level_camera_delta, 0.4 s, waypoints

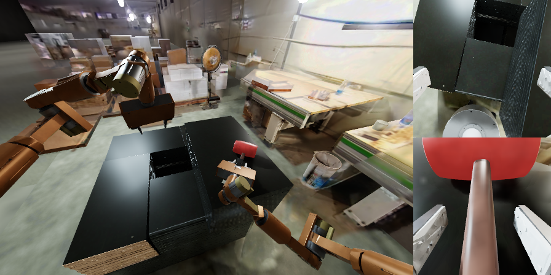R 171 538 483, 39 37 84, 91 0 -42, 48. L -211 311 467, -21 89 40, 88 -1 48, 84. Base. Camera 883, 0 61 79, 100 0 0

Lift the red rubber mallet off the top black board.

R500502501500500500452 L500500500500500500500 B500500500
